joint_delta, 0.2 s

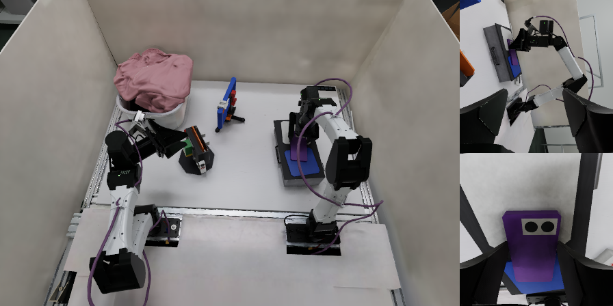R joints 6 107 86 -55 3 10, 374 -267 107, 26 -2 -97, -7 -100 0, 68. L joints 10 40 32 2 59 -71, 224 182 305, 66 -75 -3, -17 -19 97, 82. Camera -200 26 988, 49 0 -87, 4 -100 2

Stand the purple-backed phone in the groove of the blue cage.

R501496528469495502484 L467519503529455493501
